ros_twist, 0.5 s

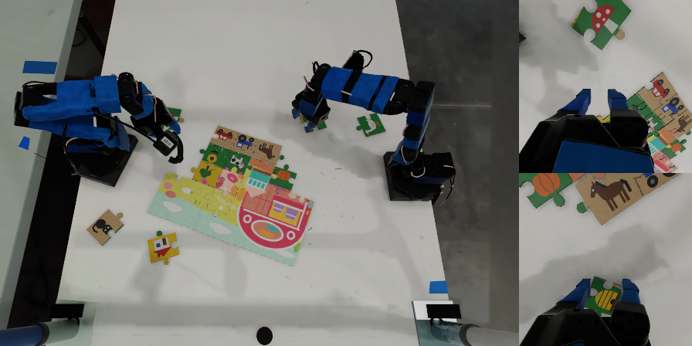R 101 -92 44, 1 2 -100, 73 68 2, 32. L 46 180 57, 7 -19 -98, 55 -81 20, 17. Camera -262 -18 636, 37 2 -93, 8 -100 1

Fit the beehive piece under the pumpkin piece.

right_twist: {linear: {x: 0.076, y: -0.098, z: -0.036}, angular: {x: -0.03, y: 0.03, z: -0.70}}
right_gripper: {position: 0.033}
left_twist: {linear: {x: 0.000, y: 0.000, z: 0.000}, angular: {x: 0.00, y: 0.00, z: 0.00}}
left_gripper: {position: 0.017}
